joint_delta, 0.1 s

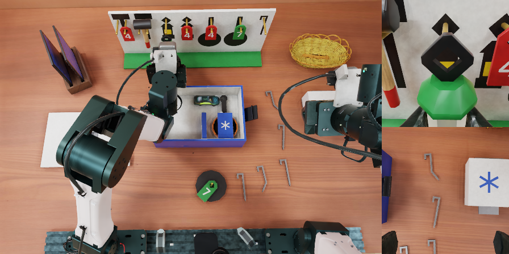R joints -3 65 62 -56 -2 -4, 279 -259 216, 50 2 -87, 3 -100 0, 81. L joints -25 124 52 64 -24 -3, 506 94 118, 99 0 -13, 0 -100 0, 29. Camera 56 26 795, 32 1 -95, -1 -100 -1

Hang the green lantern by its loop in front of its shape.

R500500500500500500499 L504491502495505503471
